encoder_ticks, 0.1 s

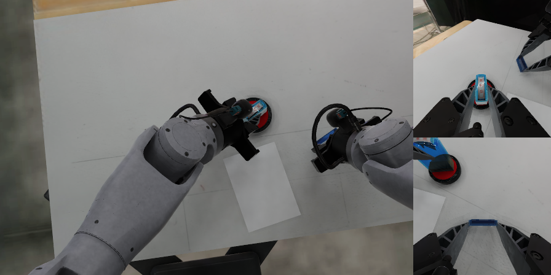R joints -69 -34 13 -80 64 21 -7, 310 -273 22, 31 15 -94, 44 -90 0, 48. L joints 76 -89 -44 -52 3 14 -19, 376 -135 45, 35 -62 -70, -87 -49 0, 19. Camera 139 -14 1141, 18 -3 -98, -15 -99 0
1266,1661,2193,1136,2771,2282,1965,48,2908,1034,1552,1455,2078,2211,1832,19

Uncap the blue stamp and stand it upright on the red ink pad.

1265,1658,2190,1140,2768,2279,1968,4,2906,1030,1551,1463,2077,2208,1832,0
